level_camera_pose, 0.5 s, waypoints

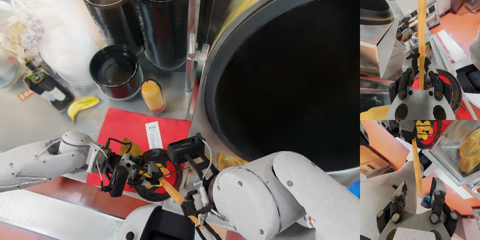R 34 484 -27, -30 95 -9, 88 31 36, 62. L -65 610 25, 95 16 -28, -33 46 -82, 12. Camera 872, 0 95 32, 100 0 0
R508621243470595491588531536062 L484652256595516472467546418012

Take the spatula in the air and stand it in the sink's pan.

R507622244469595489586533538062 L493645253591513460459545421000
